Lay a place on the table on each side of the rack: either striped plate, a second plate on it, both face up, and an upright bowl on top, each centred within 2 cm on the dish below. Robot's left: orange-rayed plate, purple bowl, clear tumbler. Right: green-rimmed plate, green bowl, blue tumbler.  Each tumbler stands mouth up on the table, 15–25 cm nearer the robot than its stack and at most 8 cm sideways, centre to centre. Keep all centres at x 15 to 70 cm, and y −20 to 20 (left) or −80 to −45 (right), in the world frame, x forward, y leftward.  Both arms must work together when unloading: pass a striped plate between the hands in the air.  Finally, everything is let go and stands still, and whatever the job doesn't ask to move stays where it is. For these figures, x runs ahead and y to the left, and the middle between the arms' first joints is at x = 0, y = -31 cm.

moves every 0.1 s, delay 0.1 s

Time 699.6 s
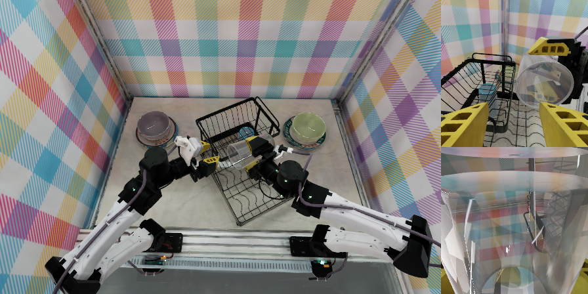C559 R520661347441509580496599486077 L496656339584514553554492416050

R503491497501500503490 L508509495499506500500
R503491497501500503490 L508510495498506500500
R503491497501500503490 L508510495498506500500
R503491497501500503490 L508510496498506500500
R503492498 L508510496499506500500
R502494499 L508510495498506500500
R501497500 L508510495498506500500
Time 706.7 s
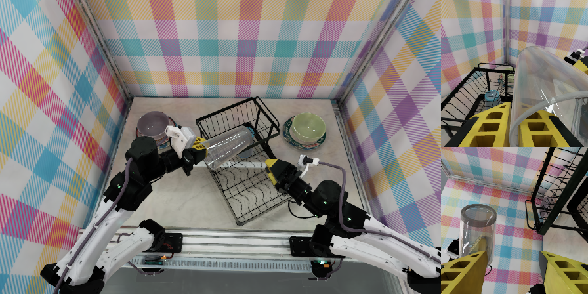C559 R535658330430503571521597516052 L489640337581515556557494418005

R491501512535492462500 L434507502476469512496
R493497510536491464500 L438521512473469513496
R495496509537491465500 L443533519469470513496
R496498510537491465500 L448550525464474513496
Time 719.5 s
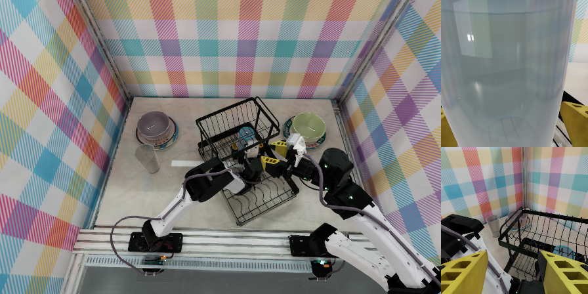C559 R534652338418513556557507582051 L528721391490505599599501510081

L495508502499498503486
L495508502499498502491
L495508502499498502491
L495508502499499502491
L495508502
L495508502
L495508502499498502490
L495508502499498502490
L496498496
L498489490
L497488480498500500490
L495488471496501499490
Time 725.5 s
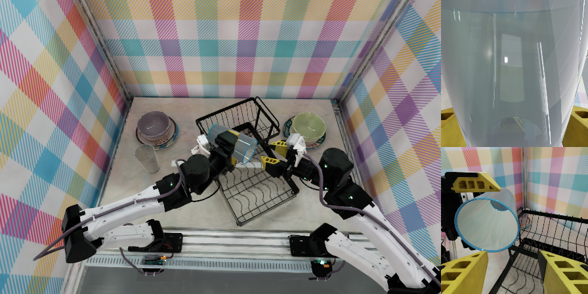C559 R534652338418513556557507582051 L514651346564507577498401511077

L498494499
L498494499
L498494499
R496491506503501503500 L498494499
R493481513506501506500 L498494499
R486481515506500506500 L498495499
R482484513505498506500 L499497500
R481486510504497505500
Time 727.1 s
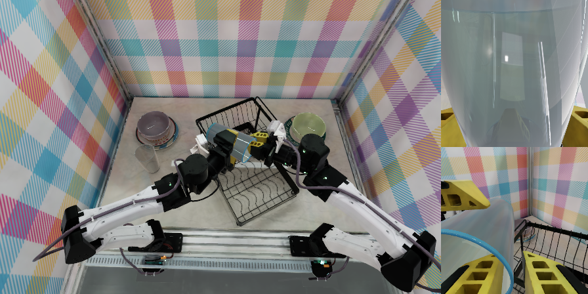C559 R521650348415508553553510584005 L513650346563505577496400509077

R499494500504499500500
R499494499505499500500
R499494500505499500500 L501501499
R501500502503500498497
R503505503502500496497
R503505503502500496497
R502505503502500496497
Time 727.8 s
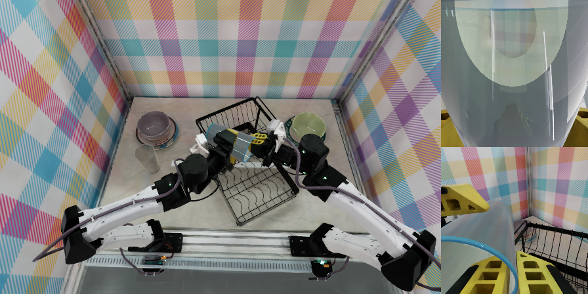C559 R521650348415508553553511584005 L513650346564505577496400509077

R502505503502500496497
R502505503502500496497
R502505503502500496497
R502505503502500496497
R502505503502500496497
R502505502502500496497
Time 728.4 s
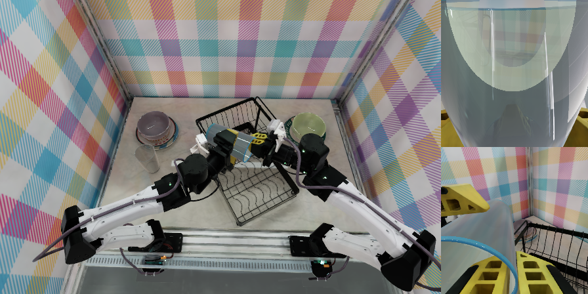C559 R521650348415508552553511584005 L513650346564505577496400509077

R502505502502501496497
R502505502502501496497
R502505502502501496497
R502501502504501497497 L500504500499500501517
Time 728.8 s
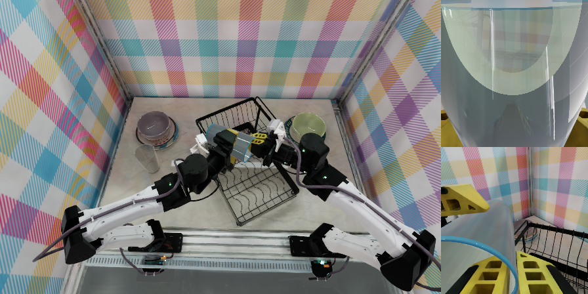C559 R521650348415508552552511585005 L513650346564505577496401509077

R502497501505501499497 L500507501499500502517
R502495501504502500497 L500507501499500503512
R500492498503501502497 L500511500499500504500
R499492498502500503497 L493516491499500507500
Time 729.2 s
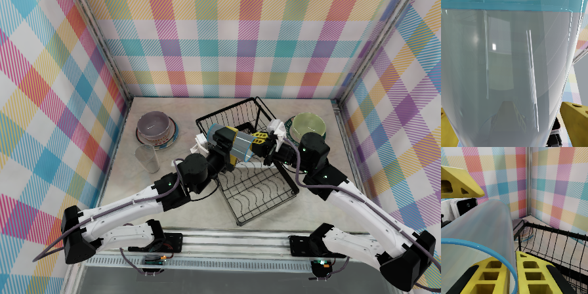C559 R522651349416509553554506584005 L513649346564504577494401511092

R499492498501500503497 L484521482498499509500
R499492497501500503497 L479520476499499508500
R499493498 L477520475499498508500
R508488492501500503497 L479522478499498508500
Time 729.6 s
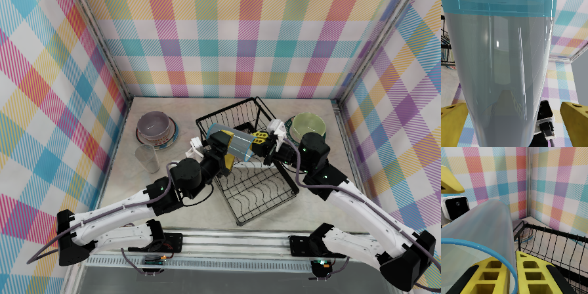C559 R522650349415508553553505584005 L508645339565501576490401510093

R516483486501500504497 L482528481499497511500
R521479481502500504497 L489537490498497514500
R523475477503499504497 L496541498497497515500
R525479475497500504497 L501542503497497516500
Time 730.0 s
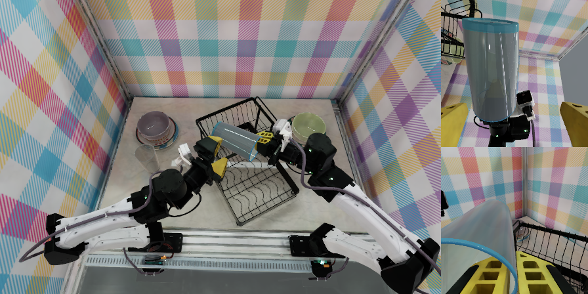C559 R528647348418507556557504582005 L502642333564497576486401509093

R527484475491502504497 L503542503497498516500
R539492472484506503497 L504540502497498515500
R549497468479510502497 L504539502497499515500
R556512469476514498497 L504539502498499515500
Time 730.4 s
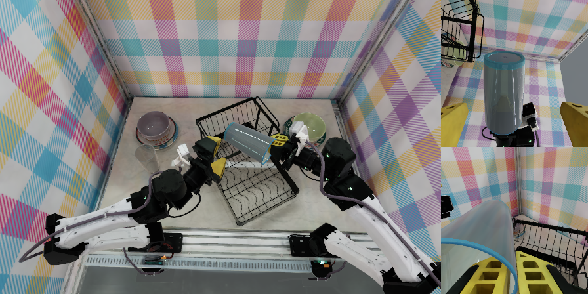C559 R540645342423512563564510576005 L502643334564499577487401509093

R555527471473515494497 L505538502498499515500
R553544474470516490497 L505538502498499514500
R551553475467517488497 L504537502498499514500
R548557480465517486497 L505537502498499514500
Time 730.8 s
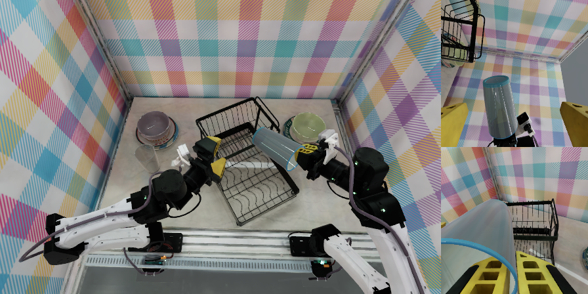C559 R561651337443532575582519554005 L502643334563499577487401509093

R546556483465516484497 L505537502498500514500
R544553494464515485497 L505537502498500514500
R544553504464514485497 L505537502498500514500
R546552513463513487497 L505537502498499514500
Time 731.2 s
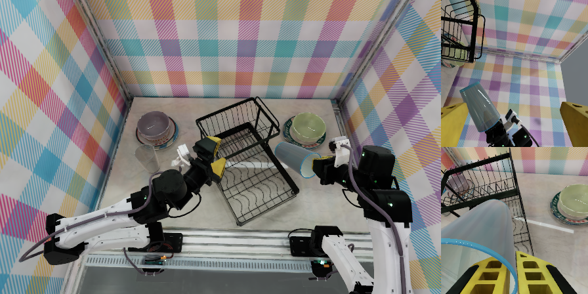C559 R578666337467565568594519527005 L502643334563499577487401509093

R546548518463512489497 L504537502498499514500
R546544522464511491497 L504532502498499513500
R547542523465511493497 L503526501499500511500
R549542523466513494497 L503525501499500511500
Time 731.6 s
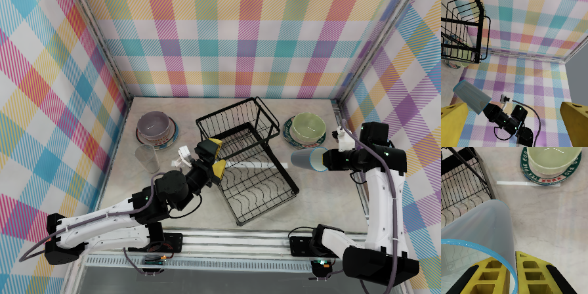C559 R595682347482590540598517506004 L502646334563502577490401510093

R549539520466514494497 L503524501499500510500
R548539519466515493497 L503524501499500510500
R548541517466515492497 L503524501499500510500
R530529503474512495497 L503524501499500510500
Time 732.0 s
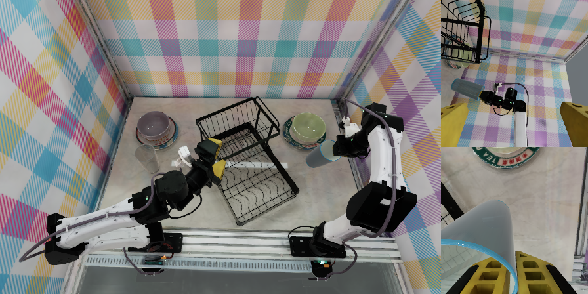C559 R614695360492599513599510489004 L502646334563502577490401510093

R512515489482509497497 L503524501499500510500
R497501479489506500497 L503524501499500510500
R492495480491504501497 L503524501499500510500
R491495483493504501497 L503521501500500509500
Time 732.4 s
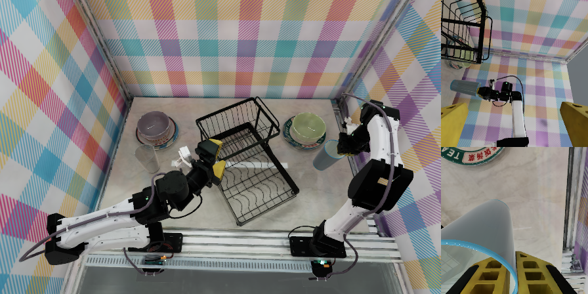C559 R619700361495600504598505484004 L502649334563504577493401511093

R491495484493504502497 L502513501500500507500
R491497484493504502497 L501506501501500504500
R490497484493503502497 L501502500
R491497484493503502497
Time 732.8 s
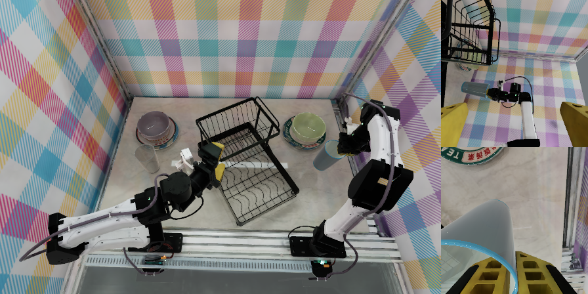C559 R619699361496600504598505483004 L503652334563507577498401511093

R491497484493503502497
R491497484493503502497
R491497484493503502497
R491497484493503502497
R491497485494503502497
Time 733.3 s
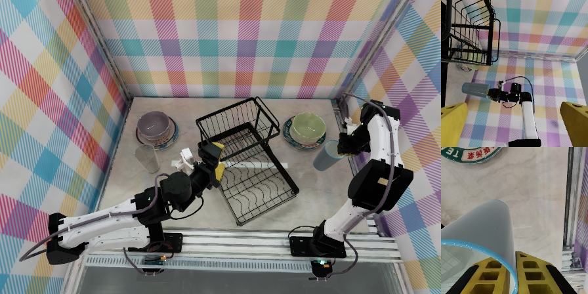C559 R619699360495600502598505482004 L503652334563508577499401510093

R494497488495503501497
R495497492497502501497
R496497494
R496497496
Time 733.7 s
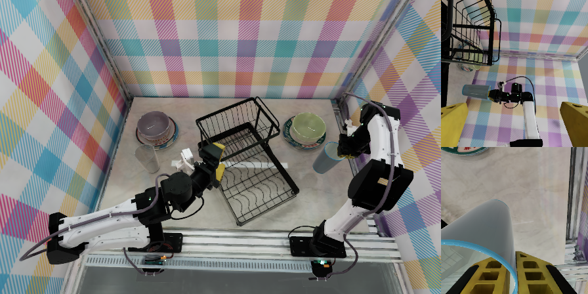C559 R618699358494600499598506479004 L503652334563508577500401510093

R496497496
R496497496
R496498496
R496498496
R496498496
R496498496
R496498496
R494511499501499501497
R492525503503499501497
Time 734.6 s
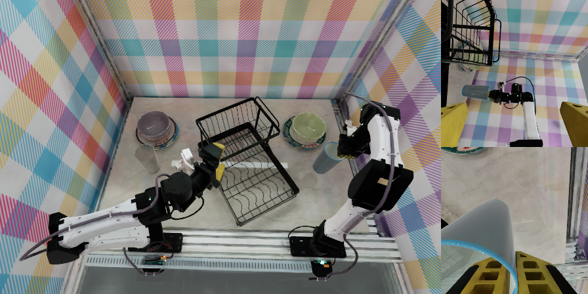C559 R618699358494600499598506479004 L503652334563508577500401510093

R492534504503499502497
R493534508504500501497
R496526511506500501497
R497521512506500501497
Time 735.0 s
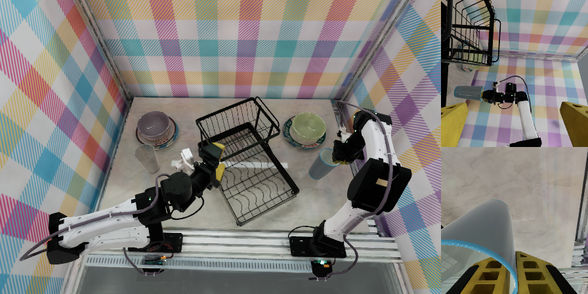C559 R616709356493600496598506479004 L503652334563508577499401510093

R498518510506500501497
R497517508505500501497
R497513506504500502497
R496508506504500502497
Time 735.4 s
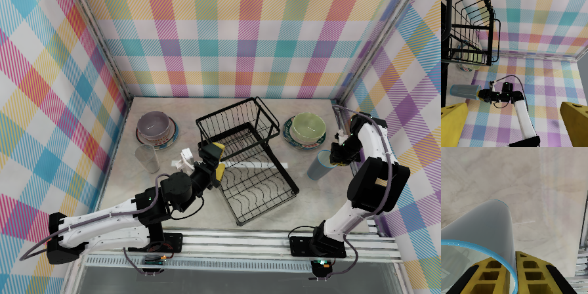C559 R616713357494600498598506479004 L503652334563507577499401510093

R497506506504500502533
R497506504503500502533
R497506503502500502522
R497506502
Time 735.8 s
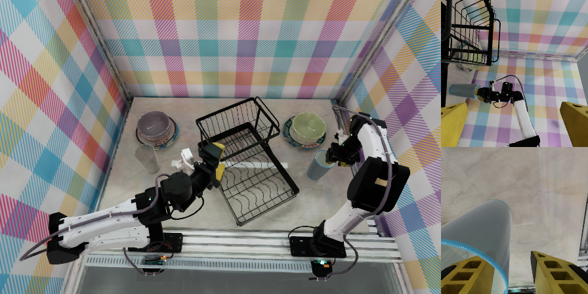C559 R616713358494600499598506479036 L503652334563507577499401510093

R497496501
R497487500500500502500
R498478500
R498471501
R498470498
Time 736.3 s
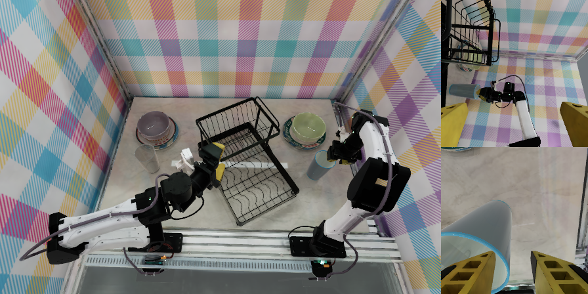C559 R617707359495600501598505479036 L503652334563507577499401510093

R497470495498500503500
R498470495506501502500
R498469496514502501500
R497479496513501501500
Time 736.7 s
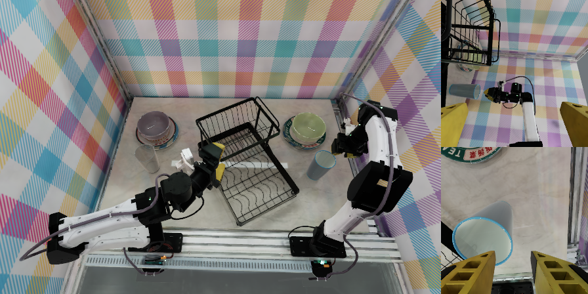C559 R617697359496600507598505479036 L503652334563507577499401510093

R497489498509501501500
R499502504504500502500
R499511505500500503500
R499511505500500503500
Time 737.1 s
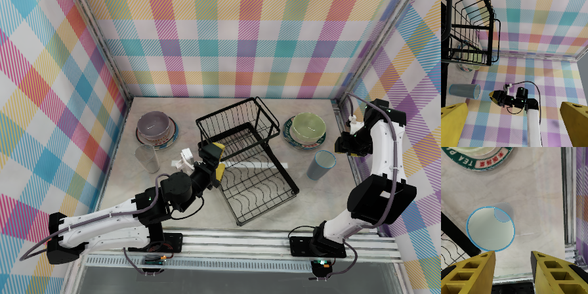C559 R616691358498599514598505479036 L503652334563507577499401510093

R499511505500500503500
R499511505500500503500
R499512505500500503500
R499511505500500503500
R500510505
R501508506
R501508506
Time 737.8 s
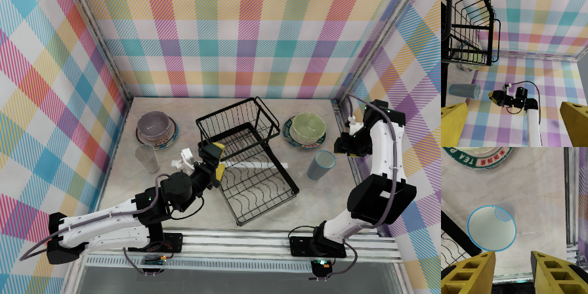C559 R615692357497599514598506479036 L503652334563507577499401510093

R501508506
R501508506
R501508506
R502508505
R502507503
R501505502
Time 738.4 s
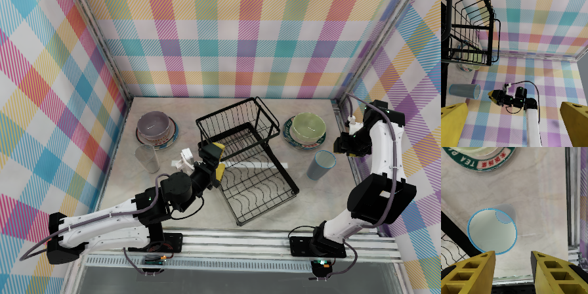C559 R616693358496599515597507479036 L503652334563507577499401510093

R500503501
R500503501
R500503501
R500503501
R500503501
R500503500
R500503500
R500503500
R500503500
R500502500
hold
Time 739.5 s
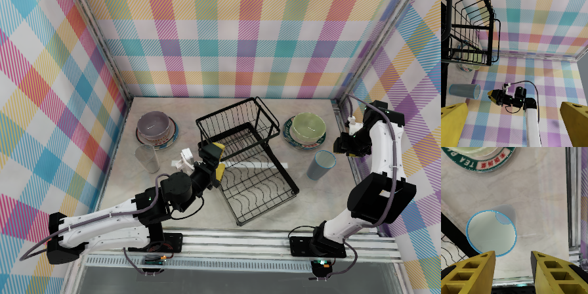C559 R616694359495599515597508479036 L503652334563507577499401510093

hold
hold
hold
hold
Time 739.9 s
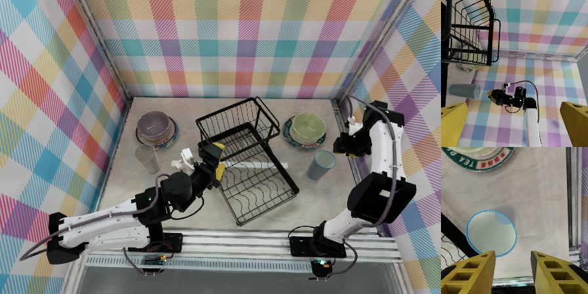C559 R616694359495599514597508479036 L503652334563507577499401510093

hold
hold
hold
hold
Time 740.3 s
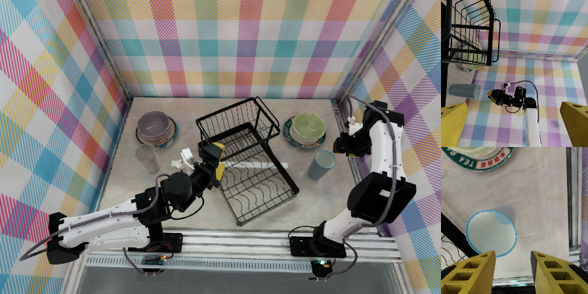C559 R616694359495599514597508479036 L503652334563507577499401510093

done
